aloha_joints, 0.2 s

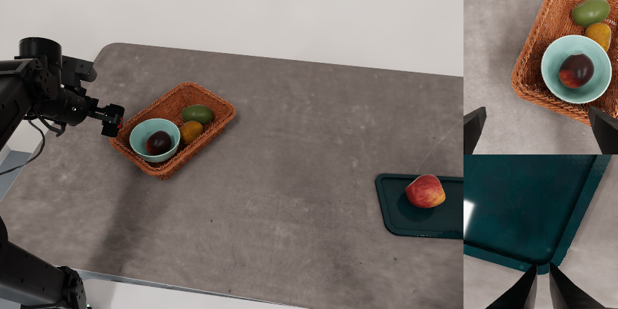R joints -37 116 85 -57 -3 -62, 305 -537 40, 3 1 -100, 41 -91 0, 10. L joints 13 79 66 -44 14 20, 350 340 185, 55 -11 -83, -20 -98 1, 87. Camera -135 -2 722, 62 8 -78, 13 -99 0
[0.221, 1.380, 1.159, -0.770, 0.248, 0.351, 0.99, -0.654, 2.024, 1.481, -0.992, -0.048, -1.082, 0.11]

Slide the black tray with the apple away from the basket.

[0.221, 1.380, 1.159, -0.770, 0.248, 0.351, 1.00, -0.702, 1.892, 1.455, -1.047, -0.198, -1.114, 0.59]
